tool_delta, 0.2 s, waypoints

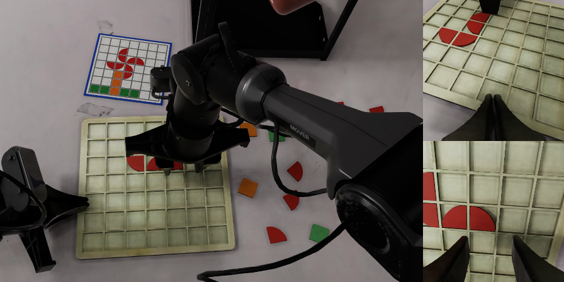R 23 668 303, -6 100 -2, 99 6 16, 37. L -121 687 242, 77 55 32, 40 -2 -92, 0. Camera 702, 9 89 45, 100 -10 0

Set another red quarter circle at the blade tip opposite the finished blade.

R493524489499501491501 L471507498498487496500
